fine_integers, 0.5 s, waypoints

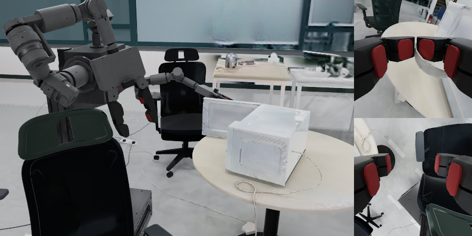R 415 -417 384, 28 2 -96, -66 -72 -21, 106. L 759 594 163, 91 -23 -33, -18 -97 18, 2. Base. Camera 797 -1548 847, -19 92 -34, 98 20 0
41495,-41655,38392,-27760,11187,-3840,10600,75883,59352,16283,23767,-667,16389,157,0,0,0

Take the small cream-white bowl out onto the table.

41514,-41634,38390,-27749,11177,-3835,10600,74491,60115,5844,24098,-156,16561,0,0,0,-1
